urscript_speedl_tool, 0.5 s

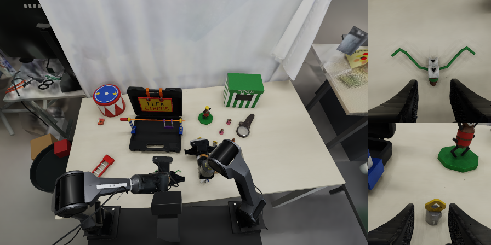R 81 909 468, -5 43 90, 99 -8 10, 35. L -79 850 263, 0 93 36, 100 1 -3, 34. Camera 950, 0 84 54, 100 0 0

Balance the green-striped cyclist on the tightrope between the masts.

speedl(in_tool([0.001, 0.000, -0.027, 0.00, 0.00, 0.00]), a=5) # right
rq_move(163) # right
speedl(in_tool([0.000, 0.000, 0.000, 0.00, 0.00, 0.00]), a=5) # left
rq_move(164) # left
